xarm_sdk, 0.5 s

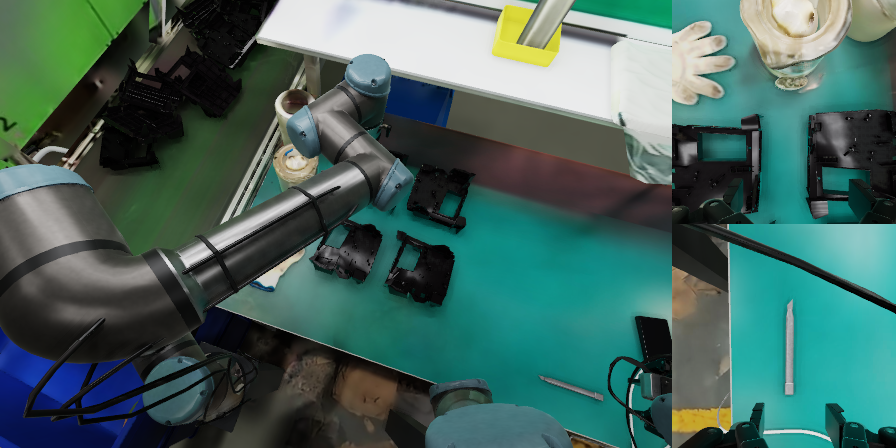R 270 -568 157, -1 -8 -100, 100 0 -1, 54. L 566 119 208, 0 0 -100, 99 -11 0, 88. Camera 134 31 915, 37 12 -92, 31 -95 0
right.set_servo_cartesian([269.7, -568.4, 157.3, -179.7, 4.6, 90.1])
right.set_gripper_position(522)
left.set_servo_cartesian([565.6, 118.7, 208.3, 179.9, -0.1, 83.5])
left.set_gripper_position(850)

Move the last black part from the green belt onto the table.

right.set_servo_cartesian([269.7, -568.6, 157.5, -179.7, 4.6, 90.1])
left.set_servo_cartesian([566.5, 116.6, 207.1, 179.8, -0.1, 83.5])
left.set_gripper_position(849)
